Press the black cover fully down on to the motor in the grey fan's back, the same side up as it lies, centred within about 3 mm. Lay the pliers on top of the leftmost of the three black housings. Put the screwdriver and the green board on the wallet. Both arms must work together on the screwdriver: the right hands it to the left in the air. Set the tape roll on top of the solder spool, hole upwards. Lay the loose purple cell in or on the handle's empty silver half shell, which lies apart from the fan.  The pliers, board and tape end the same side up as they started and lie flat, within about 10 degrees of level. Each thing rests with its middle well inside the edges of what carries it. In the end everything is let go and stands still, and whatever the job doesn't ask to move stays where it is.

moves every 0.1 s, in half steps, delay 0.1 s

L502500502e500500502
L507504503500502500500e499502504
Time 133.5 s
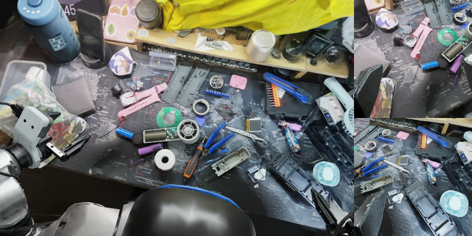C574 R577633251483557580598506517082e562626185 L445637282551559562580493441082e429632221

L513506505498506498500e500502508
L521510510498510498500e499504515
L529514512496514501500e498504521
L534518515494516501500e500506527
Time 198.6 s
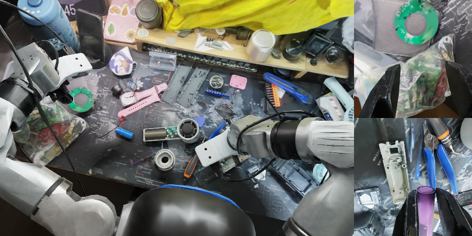C574 R531666273494600499457498590018e555582260 L429655305492600501557506418044e431593265

R510510449491490506490e522504489
R502506469495490503490e507502496
R499504484496492501490
R498504490498494500490
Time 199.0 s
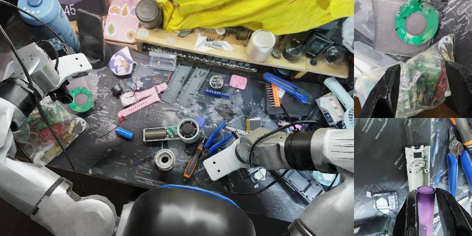C574 R533667266490599495455500589018e560582258 L429655305492600501557506418044e431593265

R500502492
R500502492
R500504490
R498502492
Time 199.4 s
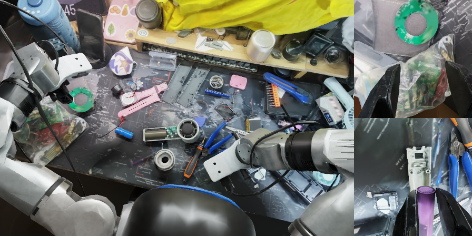C574 R533667266490599495454500589018e560582258 L429655305492600501557506418044e431593265

R499502496
hold
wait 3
R502522502e496518509
R507562505e492552522
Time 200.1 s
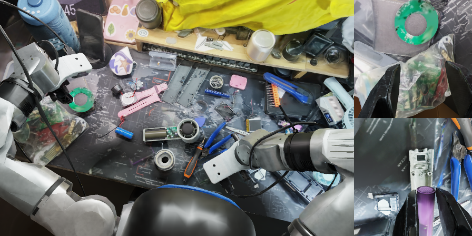C574 R533668265490599494452501588018e560584258 L429655305492600501557506418044e431593265

R508576507e491564524
R504548511e495542513
R503514512
R502500508
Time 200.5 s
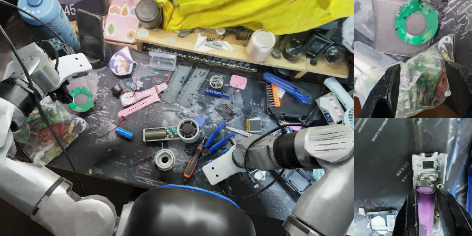C574 R533678264490599493452502588018e559591261 L429655305492600501557506418044e431593265

hold
hold
R500502502
R500506502
R500510502
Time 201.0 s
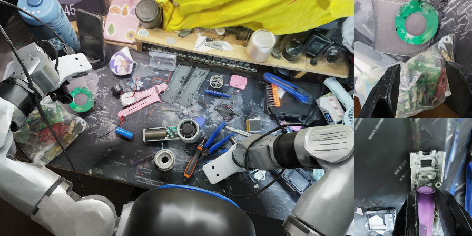C574 R534679265490599494452501588018e559592261 L429655305492600501557506418044e431593265

R498510502
R498510500
R498508500e511518496
R498506500e511516496
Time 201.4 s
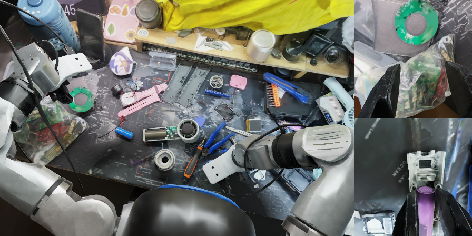C574 R534680265490599494452501588018e559593262 L429655305492600501557506418044e431593265

R500500500
R500500500
R500498500
hold
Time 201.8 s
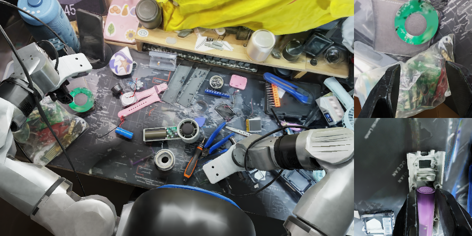C574 R534680265490599493452501588018e560594261 L429655305492600501557506418044e431593265

R500500502500502500514
R500500500500502500506
hold
hold
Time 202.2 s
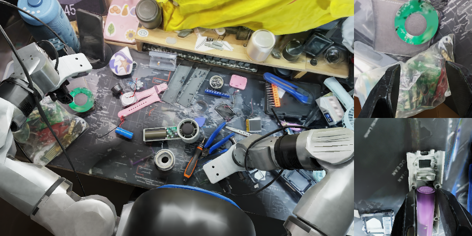C574 R534680265490599494452501588020e560594261 L429655305492600501557506418044e431593265

hold
hold
R500454500
R498410500
R497424495
